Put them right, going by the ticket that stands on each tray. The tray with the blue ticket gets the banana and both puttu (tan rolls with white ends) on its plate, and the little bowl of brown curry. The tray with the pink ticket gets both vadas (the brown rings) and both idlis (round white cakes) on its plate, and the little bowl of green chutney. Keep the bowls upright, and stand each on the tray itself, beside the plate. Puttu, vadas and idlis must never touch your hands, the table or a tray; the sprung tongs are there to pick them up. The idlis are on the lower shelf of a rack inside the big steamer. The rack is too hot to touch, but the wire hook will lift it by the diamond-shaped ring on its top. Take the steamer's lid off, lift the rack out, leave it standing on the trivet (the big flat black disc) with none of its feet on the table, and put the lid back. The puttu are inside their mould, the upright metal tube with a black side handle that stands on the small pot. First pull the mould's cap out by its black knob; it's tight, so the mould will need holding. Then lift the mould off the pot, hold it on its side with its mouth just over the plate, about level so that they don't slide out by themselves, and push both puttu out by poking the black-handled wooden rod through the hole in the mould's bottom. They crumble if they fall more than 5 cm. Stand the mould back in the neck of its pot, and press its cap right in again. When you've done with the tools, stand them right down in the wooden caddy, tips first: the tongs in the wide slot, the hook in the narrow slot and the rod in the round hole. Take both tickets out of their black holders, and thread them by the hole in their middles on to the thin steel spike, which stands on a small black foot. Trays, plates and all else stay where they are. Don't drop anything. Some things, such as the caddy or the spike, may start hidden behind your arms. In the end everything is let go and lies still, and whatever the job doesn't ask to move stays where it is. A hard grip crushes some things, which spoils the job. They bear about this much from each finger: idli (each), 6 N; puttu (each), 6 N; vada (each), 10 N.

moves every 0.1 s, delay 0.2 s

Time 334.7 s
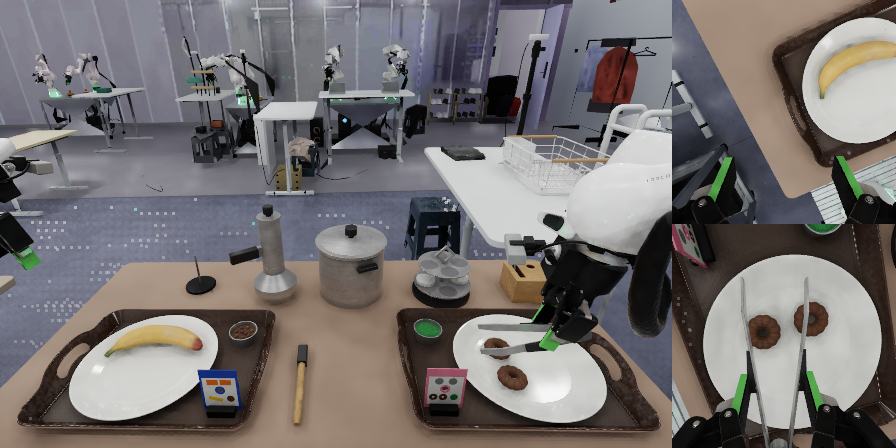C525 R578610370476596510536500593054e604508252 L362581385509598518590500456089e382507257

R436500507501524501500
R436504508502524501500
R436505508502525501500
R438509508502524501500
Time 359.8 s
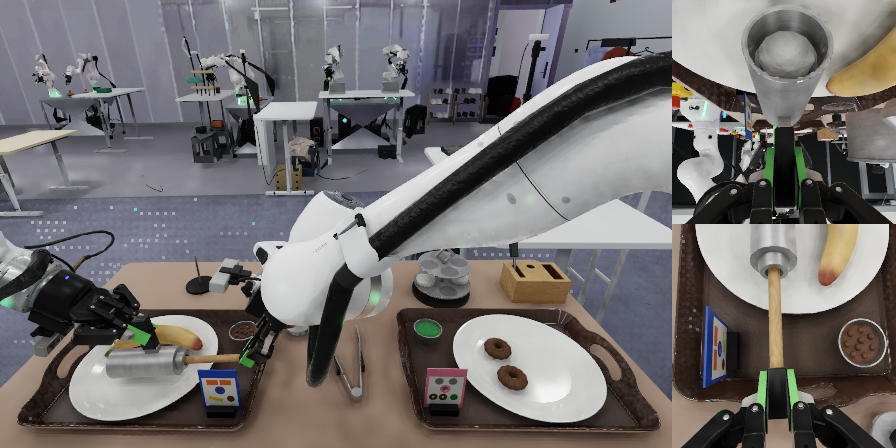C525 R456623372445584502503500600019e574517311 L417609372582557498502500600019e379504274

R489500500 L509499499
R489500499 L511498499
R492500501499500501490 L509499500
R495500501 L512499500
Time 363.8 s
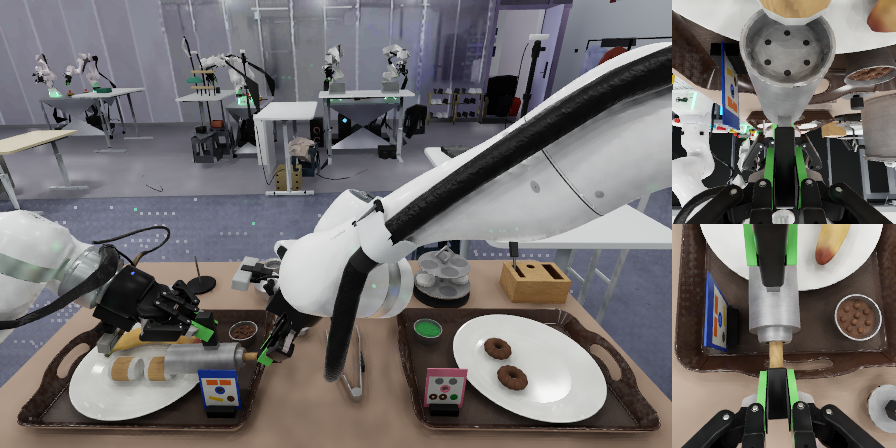C525 R470622372444583501503501600019e580513304 L444607372582557499502500600019e380504272

R546497499 L502501501
R542497498
R539497498
R528498499
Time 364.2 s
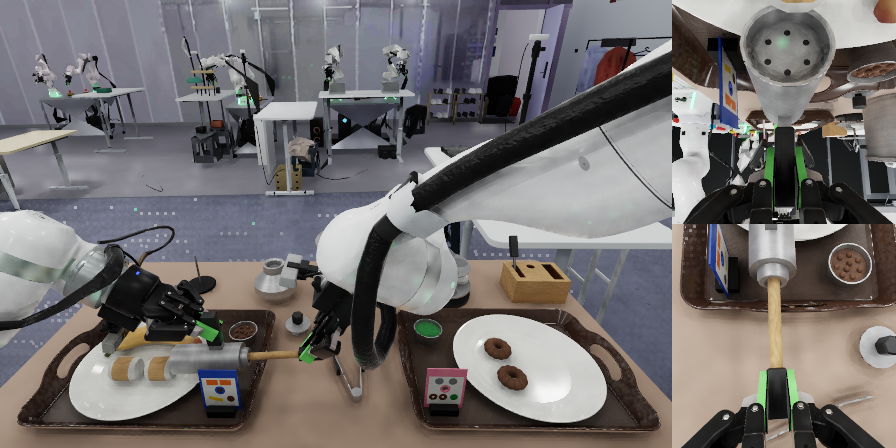C525 R488621371445583501503501600019e582508292 L446607372582557499502500600019e380504272

R519499500
R507500500 L499497500
R504501500 L499492500
R503491500498503500490 L499482500500501501490
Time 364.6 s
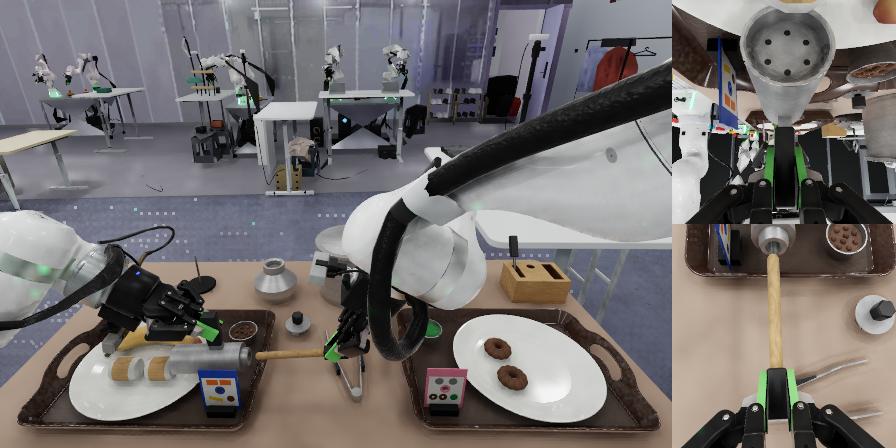C525 R495620371444583501503501600019e582507283 L446607372582557499502500600019e380504271

R504483500496506500490 L499475499500503501490
R507463502491512500490 L498472501500509505490
R510450504487517501490 L498475502501514509490
R517440509485520502490 L498478508502520513490
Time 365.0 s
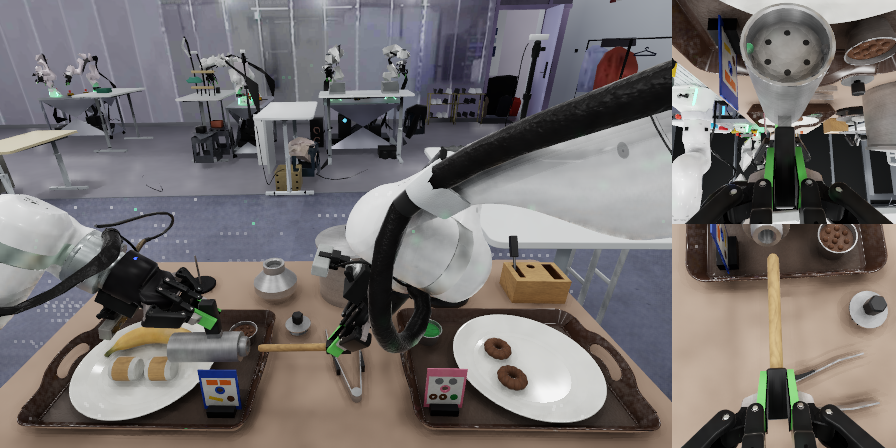C525 R496613371444583502513507599019e581506277 L446598372581559495507499600019e380504270

R523440511484522501490 L498481511502524515490
R530446514483523501490 L497485516504527517490
R534448517483523501490 L498486520506527516490
R540454520482522501490 L498488521507526514490
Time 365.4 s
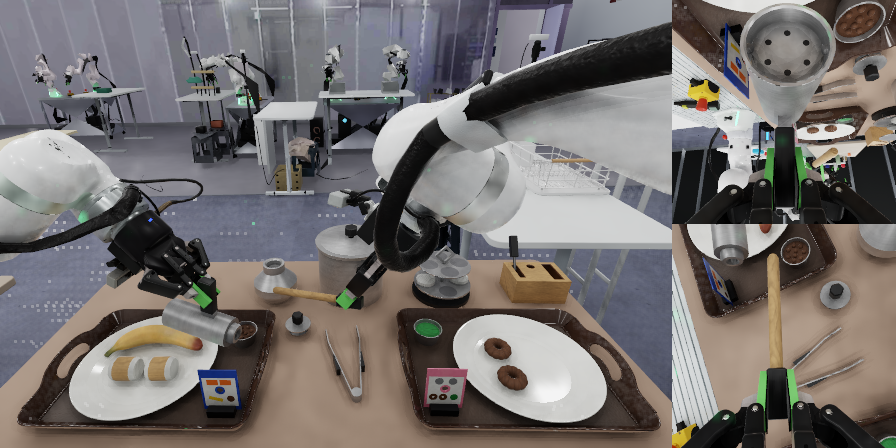C525 R504588376442581502544529585019e580506268 L446590376561575474541498591019e384504278

R543457522482522501490 L496491523508526514490
R547462525482522501490 L496492526510526513490
R549466526483522501490 L497492527511526512490
R552472528482521501490 L496494527513526511490
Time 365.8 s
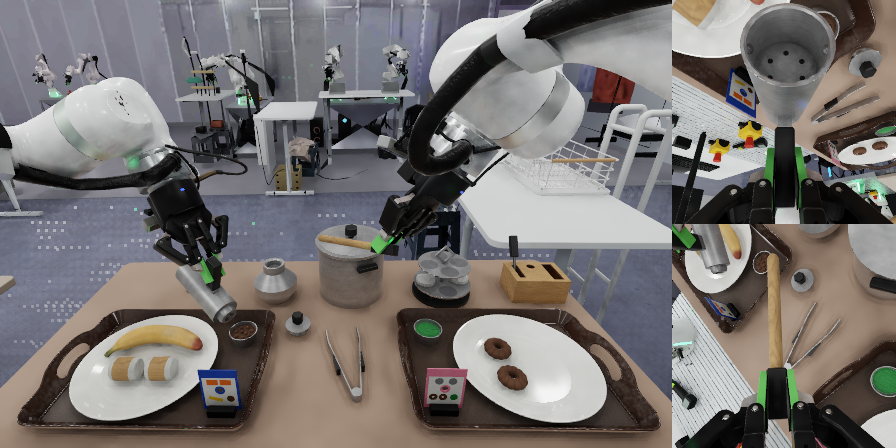C525 R521570385440580502567549556019e582506270 L445586385533589467573499569019e393504292

R555474529482522501490 L496496529514526510490
R557479531481522501490 L498498529515526508490
R557482530481521501490 L497500530515526506490
R557487530481521501490 L497501530515526504490
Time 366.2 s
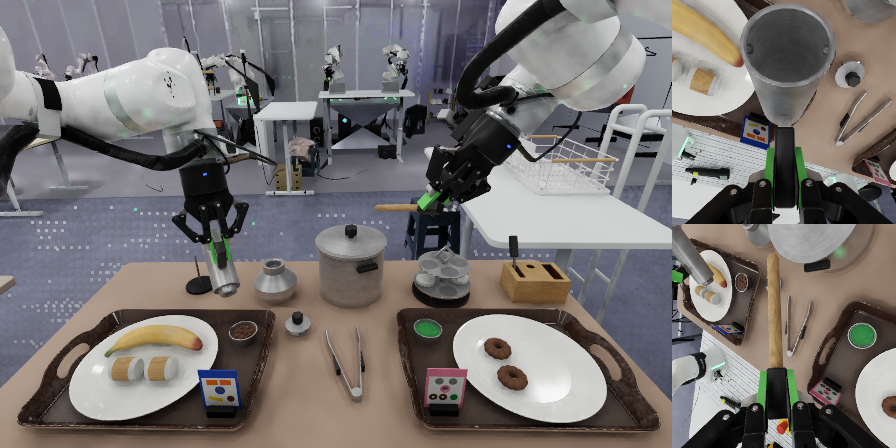C525 R543559398438578503577561517019e588506280 L445584397509597479594499535019e398506298

R559489532482521501490 L497501530516526503490
R559493531481521501490 L498504530517526502490
R558496531481521501490 L498506528517525500490
R558502531480521501490 L498507526516526498490
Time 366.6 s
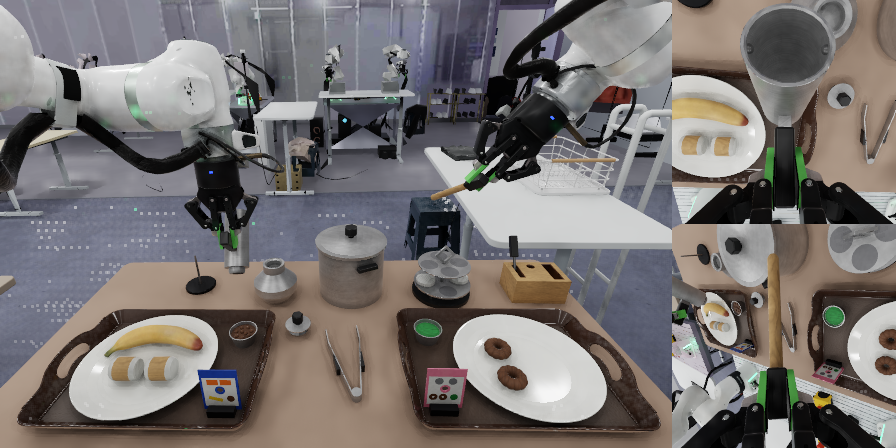C525 R567555411436577502574563475019e599508294 L446585410501600501600499496019e399506298

R558504530480522501490 L497507526516526497490
R558509530479522501490 L498510525516526495490
R558512531479522501490 L499511523515526492490
R555519529478522501490 L499512520513524491490
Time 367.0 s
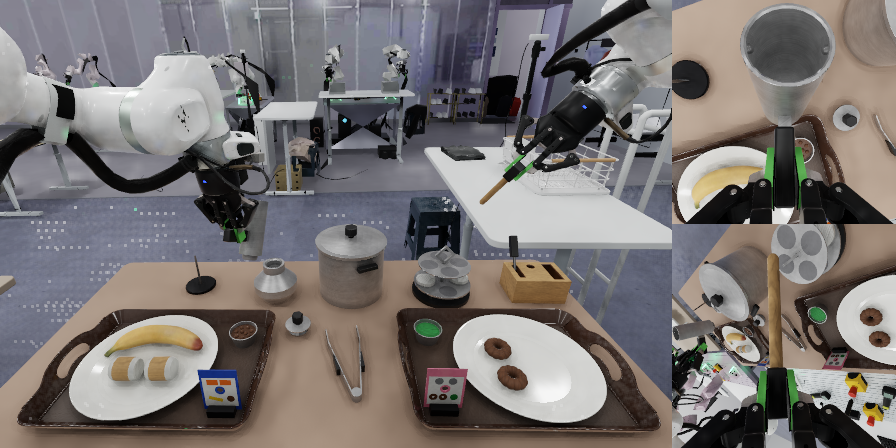C525 R590557424434575502557552436019e611516310 L446588421510597522591500458019e398505296

R553523528478523501490 L499512518512523491490
R547531524478523501490 L501513513511522491490
R541536521478523501490 L501514511510520490490
R530540515479521502490 L500513508508517491490
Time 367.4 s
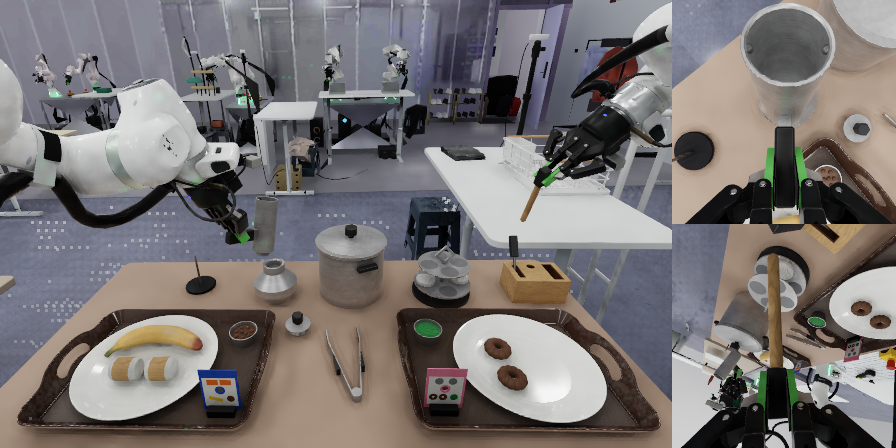C525 R612567436432573502528528408019e622529324 L447593428531590531571500429019e397505297

R523539511481519501490 L501511507507516492490
R514529505486514500490 L500508504504511494490
R508520503491509500490 L500504503502507496490
R503508500495504500490 L499500502501504499490
